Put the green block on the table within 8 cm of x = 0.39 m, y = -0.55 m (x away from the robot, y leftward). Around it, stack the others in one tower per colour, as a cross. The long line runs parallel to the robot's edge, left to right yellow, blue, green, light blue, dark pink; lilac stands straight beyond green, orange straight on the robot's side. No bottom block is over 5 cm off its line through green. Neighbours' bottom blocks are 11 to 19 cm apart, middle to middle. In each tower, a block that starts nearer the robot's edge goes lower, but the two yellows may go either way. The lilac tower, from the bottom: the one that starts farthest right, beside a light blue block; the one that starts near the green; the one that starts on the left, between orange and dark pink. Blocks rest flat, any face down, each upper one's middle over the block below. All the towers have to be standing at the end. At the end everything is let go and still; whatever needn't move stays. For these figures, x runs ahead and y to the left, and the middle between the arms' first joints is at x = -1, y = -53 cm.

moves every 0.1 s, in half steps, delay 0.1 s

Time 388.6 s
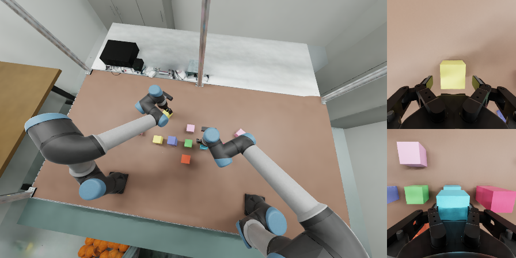C574 R521707278500600500599500488050 L441724351500600500581500442085

R500534500 L500528498
R500536500 L500536498
R500536500 L500536498
R500536500 L500534498
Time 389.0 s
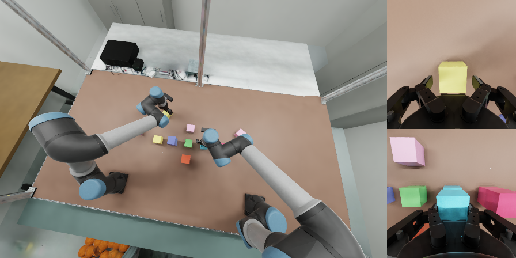C574 R521713278500600500599500488050 L441729352500600500581500442085

R500536500 L500534498
R500528498 L500526498
R500520498 L500518498
R500510500500500500536 L500508498500500500460
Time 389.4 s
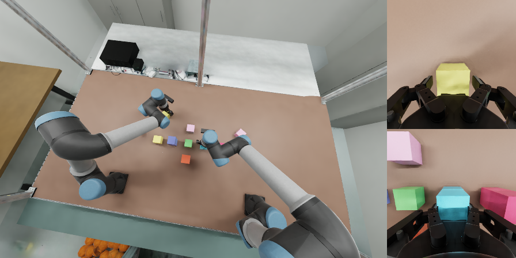C574 R521717278500600500599500488050 L441733352500600500581500442085

R500506500500500500536 L500506498500500500460
R500504500500500500536 L500504498500500500460
R500504500500500500527 L500502498500500500460
R500502500500500500515 L500502498500500500460
